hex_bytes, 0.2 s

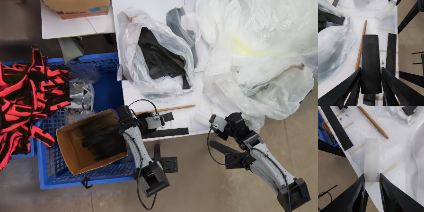R 282 1200 -46, -53 82 19, 44 8 90, 34. L -8 1173 -24, 62 77 17, 27 -1 -96, 44. Camera 2019, 1 100 4, 100 -1 0

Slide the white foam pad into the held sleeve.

825806806882827752B5285981884F792804879AC1
